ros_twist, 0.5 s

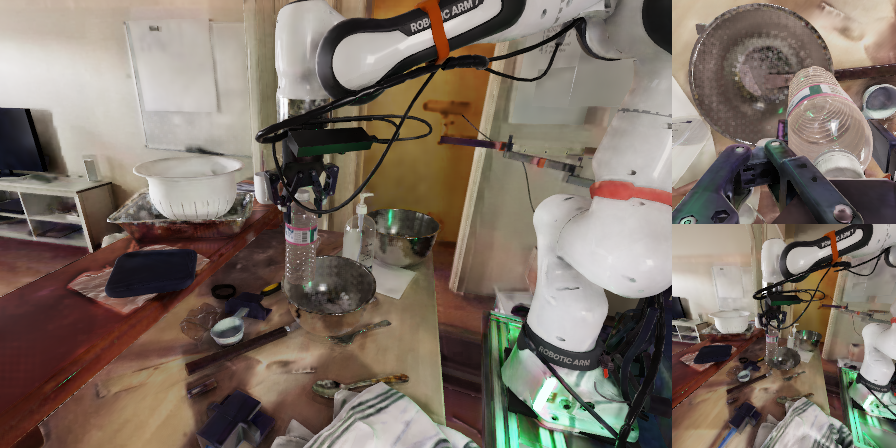R 491 109 295, 3 -6 -100, 58 82 -3, 61. Camera 208 626 522, 35 -86 -38, -92 -40 4

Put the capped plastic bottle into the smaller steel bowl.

twist: {linear: {x: -0.021, y: -0.060, z: -0.068}, angular: {x: -0.01, y: 0.00, z: 0.00}}
gripper: {position: 0.021}
